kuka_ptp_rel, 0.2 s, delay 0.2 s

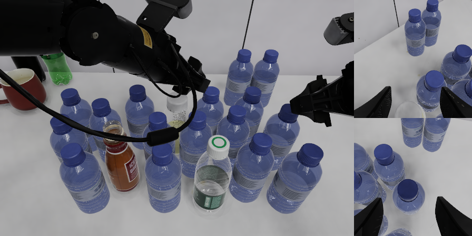R joints 16 72 -44 -2 26 0, 321 -226 199, 65 17 -74, 25 -97 -1, 54. L joints -43 102 -77 4 17 -2, 389 -28 205, 59 -51 -63, -67 -74 -2, 54. Camera 34 -16 440, 72 0 -70, 1 -100 1

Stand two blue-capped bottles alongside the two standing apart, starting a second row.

R: PTP_REL {A1 0.16, A2 0.82, A3 -0.18, A4 -0.31, A5 -0.52, A6 0.36}
R: GRIP(52.9)
L: PTP_REL {A1 -0.54, A2 1.14, A3 -0.90, A4 0.25, A5 -0.18, A6 -0.26}
L: GRIP(52.6)
